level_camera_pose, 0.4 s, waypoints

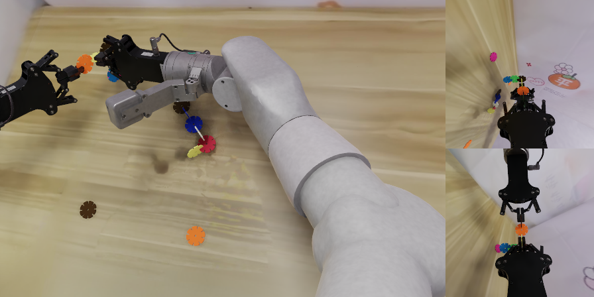R -348 588 391, -95 9 31, 8 -87 49, 1. L -389 563 356, 67 41 62, 8 -87 48, 1. Camera 713, -22 92 33, 97 23 0
R413647348405509531508413549001 L403641339567541562508413548001

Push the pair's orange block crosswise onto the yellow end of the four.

R413647348405509531508413549000 L403641339567541562509413548000
